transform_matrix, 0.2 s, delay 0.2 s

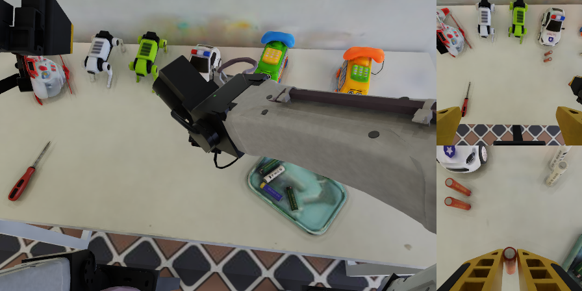R 298 38 81, 48 4 -88, -8 -99 -9, 12. L 276 274 312, 45 -1 -89, 1 -100 2, 94. Camera 36 -1 545, 44 7 -89, 9 -100 -4
right matrix: 0.873 -0.079 0.480 0.298 -0.112 -0.993 0.041 0.038 0.474 -0.090 -0.876 0.081; gripper: 0.012
left matrix: 0.892 0.011 0.451 0.276 0.020 -1.000 -0.015 0.274 0.451 0.022 -0.892 0.312; gripper: 0.094

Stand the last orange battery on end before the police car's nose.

right matrix: 0.495 0.234 0.837 0.327 0.116 -0.972 0.203 0.087 0.861 -0.004 -0.508 0.082; gripper: 0.000
left matrix: 0.892 0.012 0.453 0.276 0.020 -1.000 -0.015 0.274 0.452 0.022 -0.892 0.313
